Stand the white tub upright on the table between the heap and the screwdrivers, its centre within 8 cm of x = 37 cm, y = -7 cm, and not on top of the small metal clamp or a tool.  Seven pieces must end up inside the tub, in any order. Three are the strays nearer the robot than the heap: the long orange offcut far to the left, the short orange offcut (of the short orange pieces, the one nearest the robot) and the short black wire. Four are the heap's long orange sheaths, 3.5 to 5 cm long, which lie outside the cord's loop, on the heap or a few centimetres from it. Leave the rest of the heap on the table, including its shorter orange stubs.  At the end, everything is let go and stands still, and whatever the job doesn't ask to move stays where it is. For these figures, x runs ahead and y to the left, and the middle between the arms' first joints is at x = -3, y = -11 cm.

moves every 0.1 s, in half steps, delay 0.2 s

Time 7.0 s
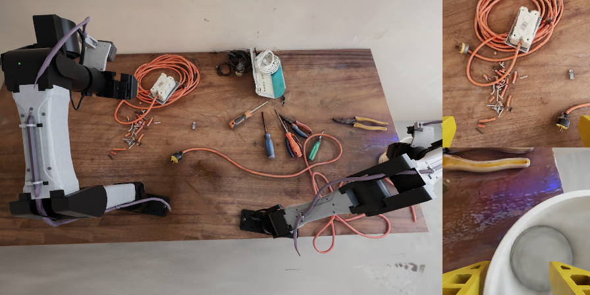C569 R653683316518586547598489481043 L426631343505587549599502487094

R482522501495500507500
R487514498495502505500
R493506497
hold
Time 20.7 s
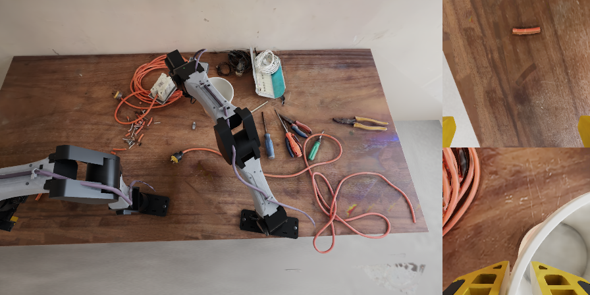C569 R481687377518589542598489481032 L356666270469595506526502596094

R489456496505500505500 L455524522489556496489
R485432482505500503500 L448516527488560500493
R481406473507500505500 L448510527490558502490
R475384474514502510500 L452508527490554502493
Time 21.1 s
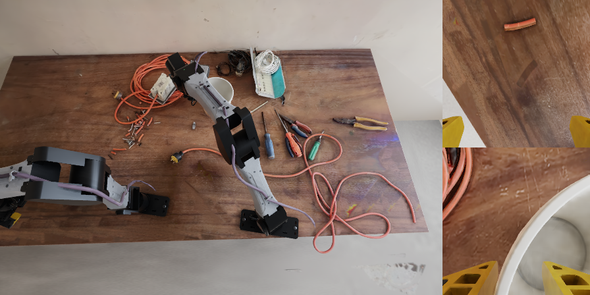C569 R482688374521590539597485482033 L352672272477597508546503589078

R483376475514502510500 L455506522492548503500
R499364472519504513500 L456510524492550501494
R515358469521504515500 L452512525490554502494
R520378474519504513500 L459510523492546501500
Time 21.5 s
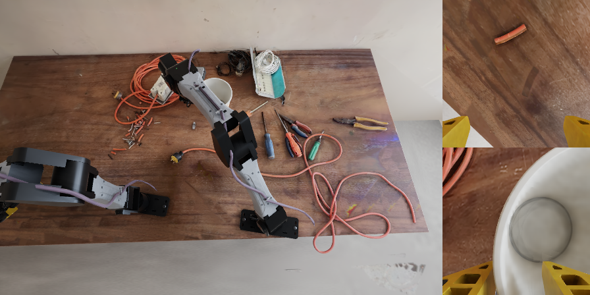C569 R479680368521591537597483484033 L348675274481598509564505577069

R536404465514504508500 L459512523492548501493
R549430457509502506500 L454512524490552502493
R565440452507502507500 L448518527487558498490
R571432455510502508500 L450524529487560496493
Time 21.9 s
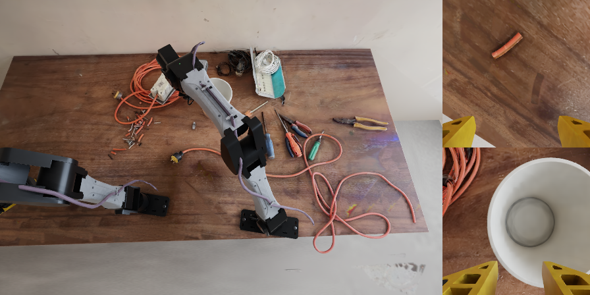C569 R483669362519590540598487483033 L343678276485598510579506561060

R576428458510500510500 L454526526487562496491
R580434459510500510500 L456528524487562498494
R580442457508500509500 L459532523489564498491
R577446454508498509500 L463536523489564496493
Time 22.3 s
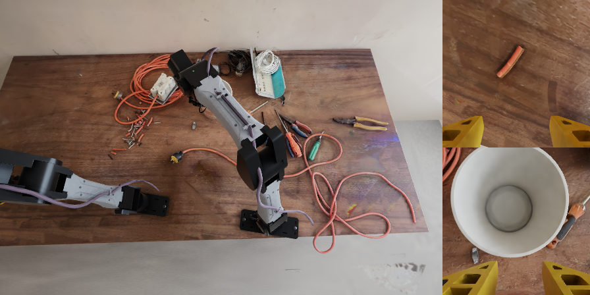C569 R494663354517589541598489483033 L337683278491599508593506538048

R575448454508498509500 L467540522489564496490
R575448454508496509500 L471542519487564496493
R573448455508496509500 L478542516489560496492
R571450455506496509500 L478538514489556498495
